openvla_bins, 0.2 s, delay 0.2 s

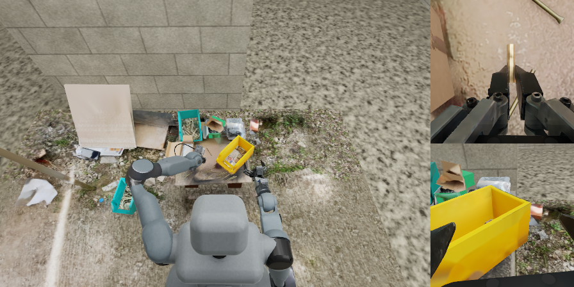R 232 110 1392, -14 -67 73, 99 -14 6, 101. L -97 109 1578, 10 5 99, 96 27 -11, 7. Camera 1416, -1 -54 -84

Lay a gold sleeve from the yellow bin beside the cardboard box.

128 128 128 128 128 128 255 127 130 131 128 128 128 0
